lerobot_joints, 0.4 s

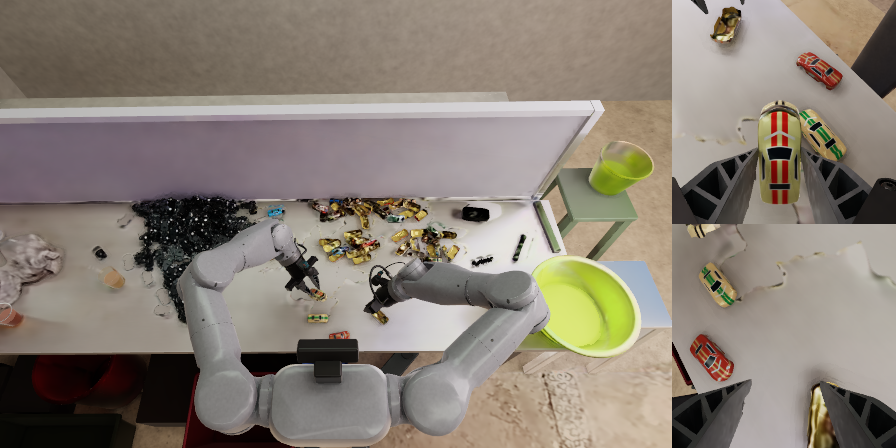R joints 11 -40 -52 -104 97 25 14, 338 -118 75, -1 49 -87, 71 -61 -34, 45. L joints 1 -67 42 -62 -53 -23 -64, 388 65 84, -39 -47 -79, -81 58 5, 28. Camera -112 -24 1333, 52 1 -85, 0 -100 -1
{"right_j1.pos": 11.2, "right_j2.pos": -39.8, "right_j3.pos": -52.2, "right_j4.pos": -104.2, "right_j5.pos": 97.1, "right_j6.pos": 25.3, "right_j7.pos": 13.7, "right_grip.pos": 55, "left_j1.pos": 1.1, "left_j2.pos": -66.8, "left_j3.pos": 42.1, "left_j4.pos": -62.4, "left_j5.pos": -53.0, "left_j6.pos": -23.0, "left_j7.pos": -63.6, "left_grip.pos": 34}

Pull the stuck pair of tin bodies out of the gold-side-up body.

{"right_j1.pos": 7.0, "right_j2.pos": -36.8, "right_j3.pos": -51.4, "right_j4.pos": -99.6, "right_j5.pos": 95.0, "right_j6.pos": 15.7, "right_j7.pos": 25.9, "right_grip.pos": 55, "left_j1.pos": 7.5, "left_j2.pos": -64.5, "left_j3.pos": 38.3, "left_j4.pos": -55.9, "left_j5.pos": -66.0, "left_j6.pos": -21.6, "left_j7.pos": -70.4, "left_grip.pos": 0}
